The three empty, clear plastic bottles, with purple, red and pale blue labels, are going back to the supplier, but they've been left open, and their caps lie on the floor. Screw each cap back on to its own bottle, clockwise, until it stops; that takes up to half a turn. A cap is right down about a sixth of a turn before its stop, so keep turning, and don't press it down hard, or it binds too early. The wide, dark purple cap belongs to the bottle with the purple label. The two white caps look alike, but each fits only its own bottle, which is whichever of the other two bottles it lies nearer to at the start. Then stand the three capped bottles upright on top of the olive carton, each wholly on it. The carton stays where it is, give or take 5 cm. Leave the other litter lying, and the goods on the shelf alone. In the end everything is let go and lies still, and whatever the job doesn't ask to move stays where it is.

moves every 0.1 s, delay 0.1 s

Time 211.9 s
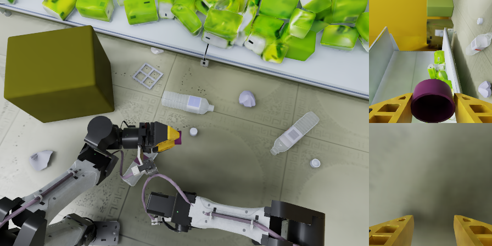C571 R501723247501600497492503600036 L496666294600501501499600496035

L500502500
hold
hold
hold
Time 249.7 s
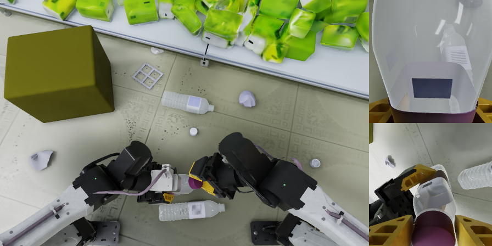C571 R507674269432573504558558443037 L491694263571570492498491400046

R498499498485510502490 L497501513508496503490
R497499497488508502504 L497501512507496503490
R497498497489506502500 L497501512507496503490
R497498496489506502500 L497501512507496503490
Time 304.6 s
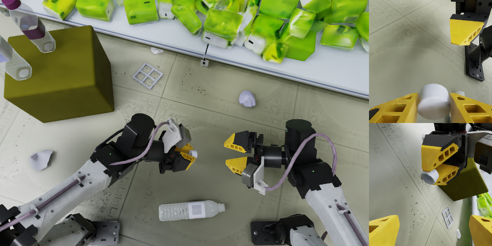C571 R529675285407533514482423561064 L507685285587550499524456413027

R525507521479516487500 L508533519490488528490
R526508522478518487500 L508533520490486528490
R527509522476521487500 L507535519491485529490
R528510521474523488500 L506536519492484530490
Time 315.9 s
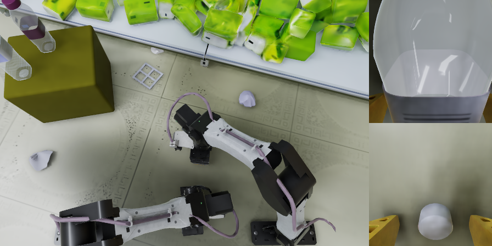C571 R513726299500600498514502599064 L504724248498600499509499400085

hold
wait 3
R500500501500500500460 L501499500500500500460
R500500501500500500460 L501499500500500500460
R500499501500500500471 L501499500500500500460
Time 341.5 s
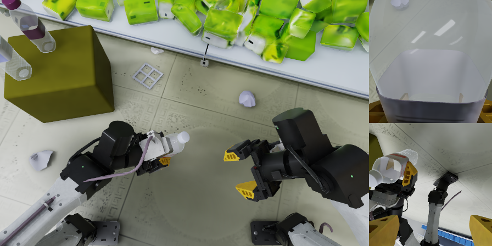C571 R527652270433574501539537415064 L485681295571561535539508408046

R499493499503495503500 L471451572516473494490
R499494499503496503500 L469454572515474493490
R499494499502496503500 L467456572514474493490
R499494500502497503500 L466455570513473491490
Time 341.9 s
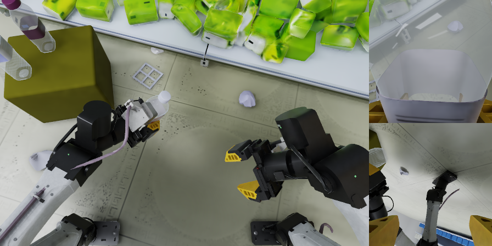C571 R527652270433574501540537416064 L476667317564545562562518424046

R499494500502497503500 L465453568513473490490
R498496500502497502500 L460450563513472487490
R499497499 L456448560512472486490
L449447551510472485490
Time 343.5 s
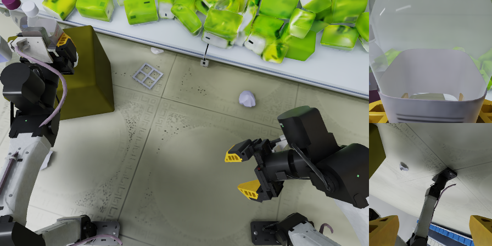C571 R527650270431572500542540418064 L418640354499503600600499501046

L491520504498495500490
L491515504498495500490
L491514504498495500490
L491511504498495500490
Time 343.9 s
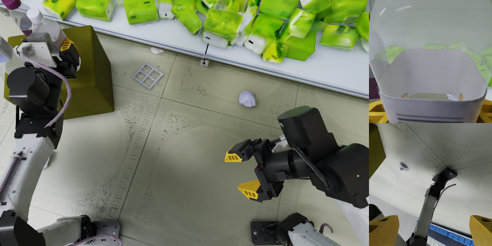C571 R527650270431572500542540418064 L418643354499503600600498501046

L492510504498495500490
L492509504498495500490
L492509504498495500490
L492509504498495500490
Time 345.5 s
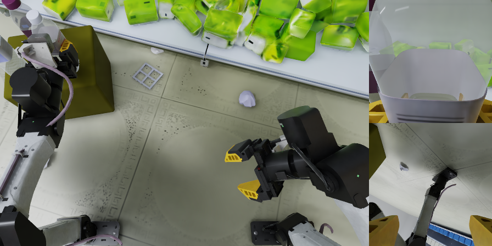C571 R527650270431572500542540418064 L415646355494505600600498506046

L501502500500500500540
L501501500500500500531
L501501501500500500506
hold
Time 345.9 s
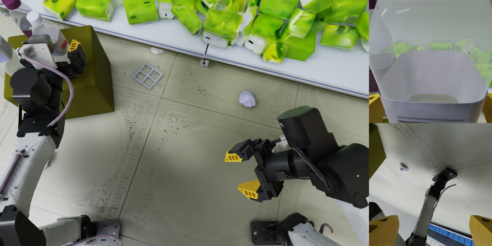C571 R527650270431572500542540418064 L415646355494505600600498506089

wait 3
L501496496
L502492491
L503481478498501500500
L503469466497501500500
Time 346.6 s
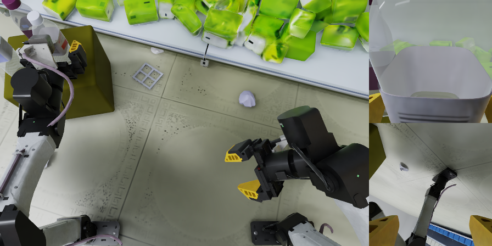C571 R527650270431572500542540418064 L415648354494510599600498506089

L504457454497501500500
L505452450496501500500
L505456453495501500500
L504459457496501500500
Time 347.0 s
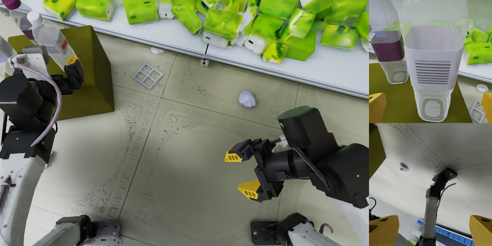C571 R527650270431572500542540418064 L416644338494526596600498507089

L504468464495501500500
L504474470495501500500
L503476479499501500500
L503476484501501500500
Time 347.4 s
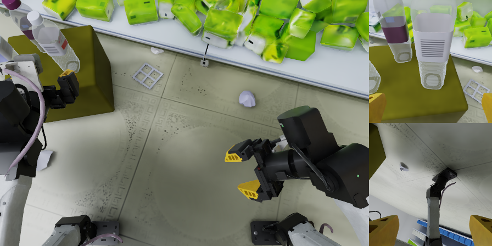C571 R527650270431572500542540418064 L417642328494538592600498507089

L502477489503501500500
L502477493505501501500
L502477494506501501500
L502478494505501501500
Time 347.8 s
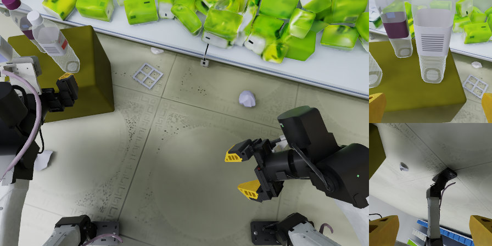C571 R527650270431572500542540418064 L417642327494540592600498507089

L502478494505501501500
L502479495505501500500
L502481495505501500500
L502489497503501500500
L501496499
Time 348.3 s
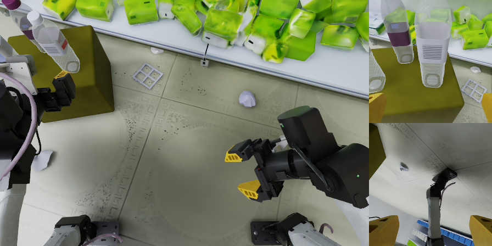C571 R527650270431572500542540418064 L417636325494535594600498507089

hold
hold
hold
hold
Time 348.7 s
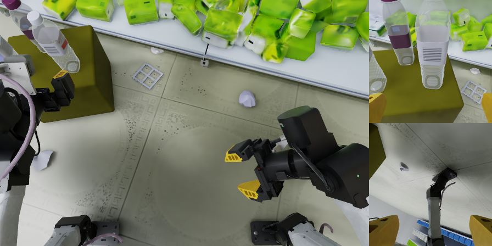C571 R527650270431572500542540418064 L417636325494535594600499507089

hold
hold
hold
hold
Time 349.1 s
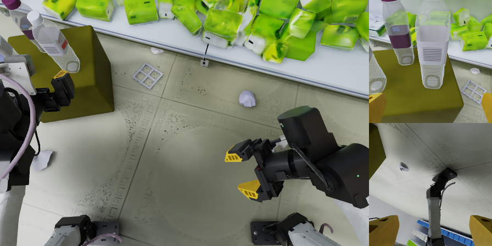C571 R527650270431572500542540418064 L417636325494535594600498507089

hold
hold
hold
hold
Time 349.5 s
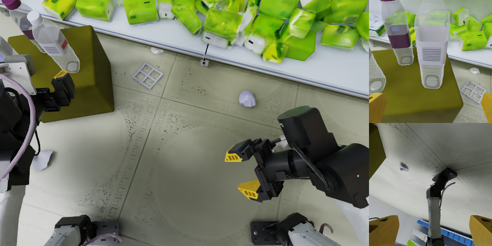C571 R527650270431572500542540418064 L417636325495535594600498506089

done
